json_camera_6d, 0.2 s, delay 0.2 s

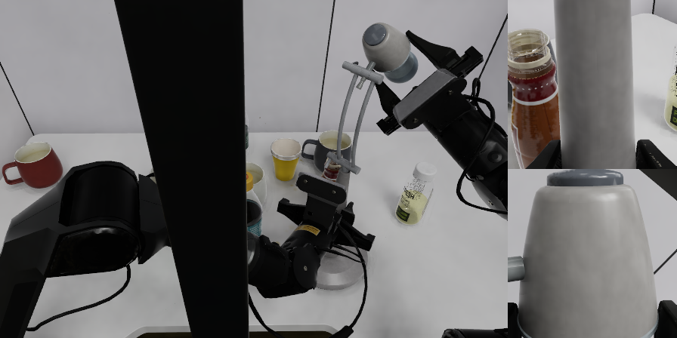R 191 -152 530, -47 -78 40, 70 -61 -38, 58. L 150 63 685, 49 -35 80, 86 35 -37, 31. Camera 653, 0 -75 -66
{"right": {"position": [0.191, -0.152, 0.530], "rotation": [-0.541, -0.103, -0.835, 0.696, -0.612, -0.375], "gripper": 0.058}, "left": {"position": [0.150, 0.063, 0.685], "rotation": [0.152, -0.868, -0.472, 0.857, 0.354, -0.375], "gripper": 0.031}}

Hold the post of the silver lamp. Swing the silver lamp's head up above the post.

{"right": {"position": [0.191, -0.153, 0.531], "rotation": [-0.536, -0.109, -0.837, 0.701, -0.609, -0.370], "gripper": 0.080}, "left": {"position": [0.150, 0.063, 0.685], "rotation": [0.152, -0.868, -0.472, 0.857, 0.354, -0.374], "gripper": 0.000}}
